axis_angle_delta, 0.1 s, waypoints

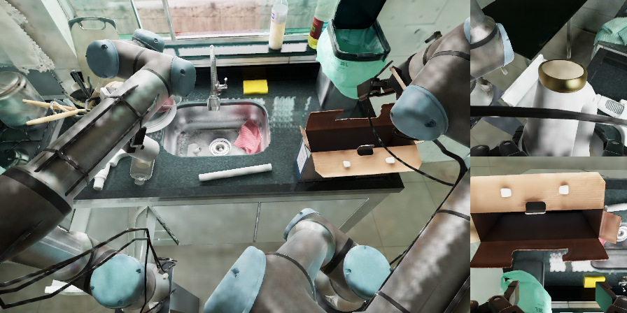R 369 -351 419, 48 1 -88, 0 100 1, 88. L 370 333 259, -40 41 -82, 81 57 -11, 75. Camera -101 5 917, 53 0 -85, -3 -100 -2

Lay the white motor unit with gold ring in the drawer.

right gripper: 8.8
left position: -2.9 6.7 -4.4; rotation: -0.54 -0.28 0.80 11.0; gripper: 3.5
